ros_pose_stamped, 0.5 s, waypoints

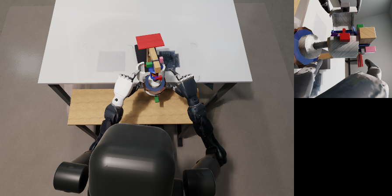R 453 -134 265, 67 70 -24, 32 2 95, 78, tips -1 70 171, 7 159 175, -6 102 117, -26 105 118, -44 107 116. L 451 12 262, 75 -63 -20, 31 6 95, 66, tips -6 64 181, -5 148 188, 9 98 122, 27 101 123, 45 104 119. Camera 12 -37 1085, 37 1 -93, 4 -100 0
right_pose: {position: {x: 0.4530, y: -0.1342, z: 0.2648}, orientation: {x: 0.370, y: 0.695, z: 0.594, w: 0.165}}
right_gripper: {position: 0.0779}
right_thumb: {thumb_x: -0.0006, thumb_y: 0.0702, thumb_z: 0.1709}
right_index: {index_x: 0.0067, index_y: 0.1593, index_z: 0.1748}
right_middle: {middle_x: -0.0064, middle_y: 0.1024, middle_z: 0.1175}
right_ring: {ring_x: -0.0260, ring_y: 0.1049, ring_z: 0.1178}
right_little: {little_x: -0.0441, little_y: 0.1073, little_z: 0.1161}
left_pose: {position: {x: 0.4510, y: 0.0124, z: 0.2620}, orientation: {x: 0.656, y: 0.411, z: 0.194, w: 0.602}}
left_gripper: {position: 0.0659}
left_thumb: {thumb_x: -0.0065, thumb_y: 0.0643, thumb_z: 0.1814}
left_index: {index_x: -0.0051, index_y: 0.1479, index_z: 0.1877}
left_middle: {middle_x: 0.0094, middle_y: 0.0982, middle_z: 0.1217}
left_ring: {ring_x: 0.0266, ring_y: 0.1011, ring_z: 0.1235}
left_little: {little_x: 0.0446, little_y: 0.1042, little_z: 0.1194}

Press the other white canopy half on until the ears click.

right_pose: {position: {x: 0.4637, y: -0.1189, z: 0.2623}, orientation: {x: 0.361, y: 0.700, z: 0.592, w: 0.171}}
right_gripper: {position: 0.0845}
right_thumb: {thumb_x: -0.0006, thumb_y: 0.0703, thumb_z: 0.1709}
right_ring: {ring_x: -0.0260, ring_y: 0.1049, ring_z: 0.1176}
right_little: {little_x: -0.0441, little_y: 0.1073, little_z: 0.1160}
left_pose: {position: {x: 0.4510, y: 0.0124, z: 0.2619}, orientation: {x: 0.656, y: 0.411, z: 0.194, w: 0.602}}
left_gripper: {position: 0.0197}
left_index: {index_x: -0.0051, index_y: 0.1476, index_z: 0.1877}
